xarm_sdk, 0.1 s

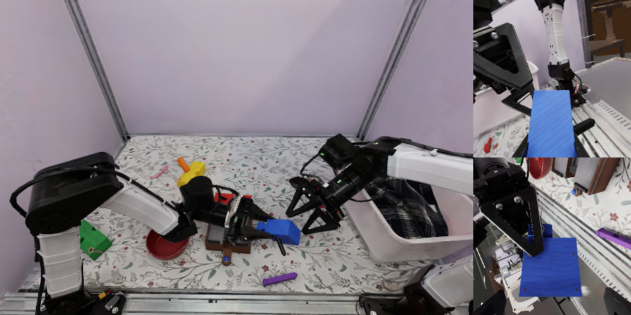R 134 -130 199, -38 77 -52, 6 -54 -84, 93. L 126 -63 183, -30 -95 2, -93 29 -25, 36. Camera -172 9 649, 77 2 -64, 2 -100 -1
right.set_servo_cartesian([134.3, -129.8, 199.2, -121.5, 9.0, 20.6])
right.set_gripper_position(839)
left.set_servo_cartesian([126.0, -62.6, 183.1, -86.2, -75.6, 158.9])
left.set_gripper_position(320)

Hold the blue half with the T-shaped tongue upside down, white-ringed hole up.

right.set_servo_cartesian([135.7, -128.5, 195.8, -122.0, 9.6, 20.3])
right.set_gripper_position(850)
left.set_servo_cartesian([126.8, -65.5, 180.0, -87.4, -75.5, 159.8])
left.set_gripper_position(0)
